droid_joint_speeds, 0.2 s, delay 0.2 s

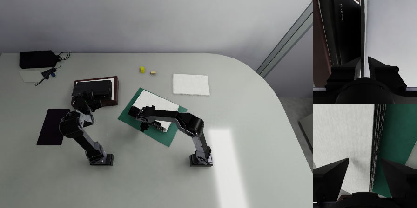R joints 61 113 75 -42 24 -4, 247 17 81, 43 -7 -90, -81 42 -41, 62. L joints 21 97 24 57 13 94, 397 398 139, 96 12 -27, 27 4 96, 14. Camera -198 -16 1028, 50 -1 -86, 0 -100 1

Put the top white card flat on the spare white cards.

[0.13, 0.02, 0.02, -0.06, 0.02, 0.15, 0.29, -0.03, -0.19, 0.40, -1.20, -0.06, 0.07, 0.73]
